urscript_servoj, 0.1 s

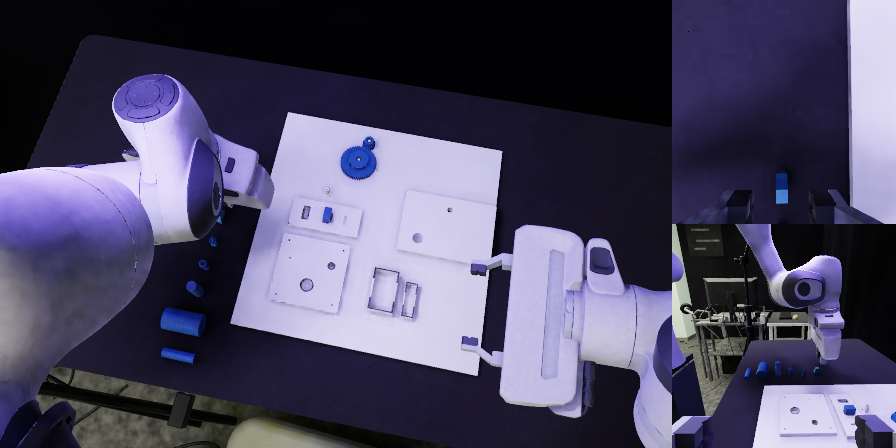R joints -94 63 78 -141 11 134 -67, 449 -185 210, -1 95 -31, 100 1 0, 77. L joints -33 34 26 -122 -33 151 63, 562 203 66, 2 -2 -100, 1 -100 2, 30. Camera 305 -50 807, 33 7 -94, 22 -98 0
servoj([-1.6383, 1.1007, 1.3550, -2.4666, 0.1903, 2.3457, -1.1731]) # right
rq_move(2) # right
servoj([-0.5757, 0.5933, 0.4581, -2.1354, -0.5763, 2.6294, 1.0982]) # left
rq_move(157) # left

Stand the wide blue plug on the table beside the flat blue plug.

rq_move(0) # right
servoj([-0.6345, 0.5468, 0.5075, -2.1864, -0.5267, 2.6174, 1.0436]) # left
rq_move(139) # left
